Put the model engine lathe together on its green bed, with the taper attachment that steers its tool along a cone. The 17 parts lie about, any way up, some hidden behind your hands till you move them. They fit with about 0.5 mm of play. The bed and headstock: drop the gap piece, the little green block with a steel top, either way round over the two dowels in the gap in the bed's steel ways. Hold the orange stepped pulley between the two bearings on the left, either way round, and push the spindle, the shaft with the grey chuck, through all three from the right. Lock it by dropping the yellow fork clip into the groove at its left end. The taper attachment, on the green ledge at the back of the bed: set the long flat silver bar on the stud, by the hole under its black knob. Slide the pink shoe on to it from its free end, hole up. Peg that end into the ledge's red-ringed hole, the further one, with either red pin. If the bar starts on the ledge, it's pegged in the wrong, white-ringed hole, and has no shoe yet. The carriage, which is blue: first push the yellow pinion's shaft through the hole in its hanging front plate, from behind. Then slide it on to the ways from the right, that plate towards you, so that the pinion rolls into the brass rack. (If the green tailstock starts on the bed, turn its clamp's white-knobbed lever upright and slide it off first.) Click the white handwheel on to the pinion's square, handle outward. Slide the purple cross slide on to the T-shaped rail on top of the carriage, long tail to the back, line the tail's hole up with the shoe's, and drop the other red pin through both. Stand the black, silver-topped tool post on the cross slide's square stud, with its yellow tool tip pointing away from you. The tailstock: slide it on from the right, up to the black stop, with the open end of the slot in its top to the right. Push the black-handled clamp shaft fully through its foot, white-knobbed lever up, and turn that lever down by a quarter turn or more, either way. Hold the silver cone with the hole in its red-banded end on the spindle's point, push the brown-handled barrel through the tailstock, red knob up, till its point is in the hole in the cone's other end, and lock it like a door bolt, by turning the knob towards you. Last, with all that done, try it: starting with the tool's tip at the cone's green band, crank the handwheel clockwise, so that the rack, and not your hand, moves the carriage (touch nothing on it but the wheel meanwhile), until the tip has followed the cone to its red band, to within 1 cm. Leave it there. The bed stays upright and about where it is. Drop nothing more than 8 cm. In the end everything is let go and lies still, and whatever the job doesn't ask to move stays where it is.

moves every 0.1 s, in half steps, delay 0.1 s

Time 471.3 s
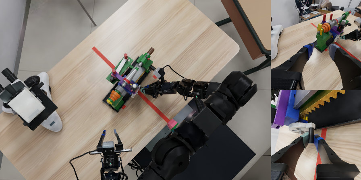C576 R504837337411545506539569560010e592782317 L470796287493525597600500507033e487736217

R504506501
R504506501
R504506501
R504504501
R504504501
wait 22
R500500500500502500524
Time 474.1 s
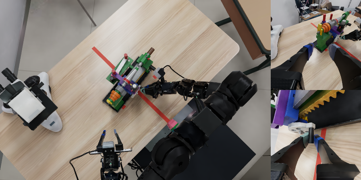C576 R504837337411545506539569561010e592782317 L470796287493525597600500507033e487736217

R500500500500502500524
R497496497500500503515
R493492492
R506488492
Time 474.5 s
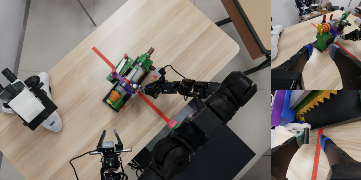C576 R505838338412546508541568560033e593782317 L470796287493525597600500507033e487736217

R516484493
R522484495
R514490496
R510490498
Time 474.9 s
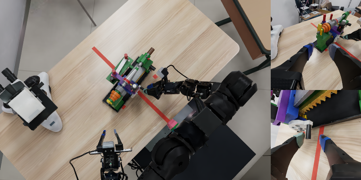C576 R508836337411546508540568561033e596781316 L470796287493525597600500507033e487736217

R510488498
R511488499
R512490497
R512490497
